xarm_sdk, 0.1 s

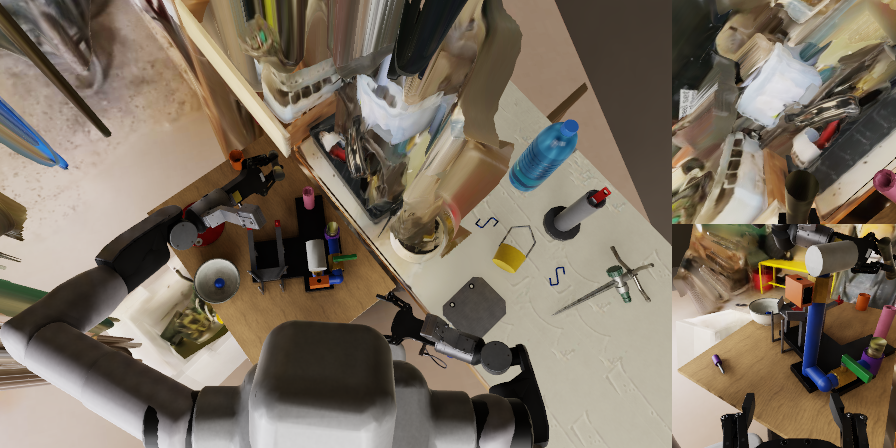R 203 -87 71, 34 90 -26, 94 -35 0, 70. L 523 143 125, 70 -68 -23, -58 -35 -74, 20. Camera 46 10 1223, 30 -1 -95, 3 -100 1
right.set_servo_cartesian([203.1, -87.5, 70.9, 179.5, -74.8, 70.0])
right.set_gripper_position(850)
left.set_servo_cartesian([523.2, 143.4, 125.1, -107.0, -39.7, -123.1])
left.set_gripper_position(239)

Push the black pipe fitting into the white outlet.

right.set_servo_cartesian([203.0, -87.6, 70.9, 179.6, -74.8, 69.9])
left.set_servo_cartesian([483.4, 117.2, 142.6, -96.6, -29.6, -132.6])
left.set_gripper_position(0)
